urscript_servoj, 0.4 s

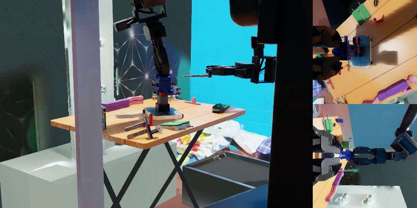R joints -30 -56 98 -70 -60 -71 35, 307 -154 153, 32 95 3, 95 -32 2, 11. L joints -87 31 -102 -115 -151 -55 46, 366 16 157, -8 -21 -97, 93 -37 1, 21. Camera -696 858 311, 78 -60 -20, -61 -79 0
servoj([-0.5249, -0.9838, 1.7033, -1.2162, -1.0476, -1.2399, 0.6023]) # right
rq_move(221) # right
servoj([-1.5104, 0.5431, -1.7853, -2.0105, -2.6402, -0.9637, 0.8072]) # left
rq_move(191) # left

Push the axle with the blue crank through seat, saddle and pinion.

rq_move(255) # right
servoj([-1.5038, 0.5481, -1.7860, -2.0184, -2.6418, -0.9622, 0.7909]) # left
rq_move(151) # left
